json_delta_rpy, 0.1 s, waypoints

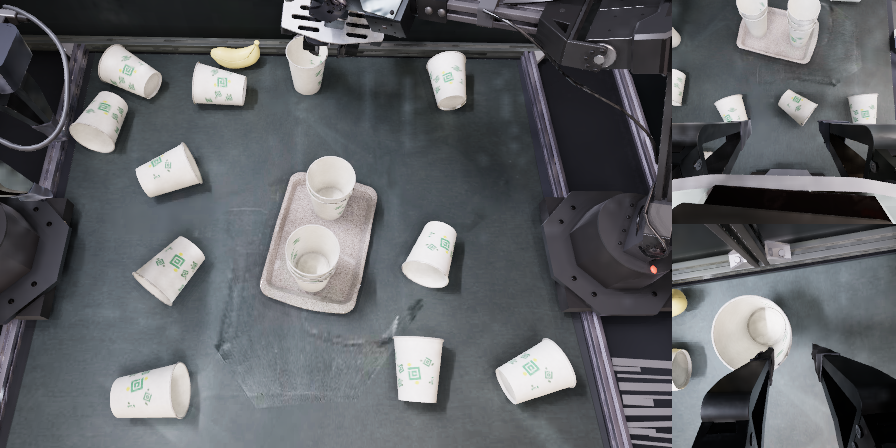R 334 -27 104, 41 5 -91, -8 -99 -9, 29. L 14 272 279, 0 -48 -88, -100 -2 1, 63. Camera -244 0 711, 40 -5 -92, -2 -100 5

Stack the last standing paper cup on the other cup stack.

{"right": {"position": {"x": 7.8, "y": 2.9, "z": 7.4}, "rotation": {"roll": 1.1, "pitch": -0.9, "yaw": 0.0}, "grip": 0.47}, "left": {"position": {"x": -0.4, "y": 0.2, "z": -0.2}, "rotation": {"roll": -0.1, "pitch": 0.1, "yaw": 0.0}}}
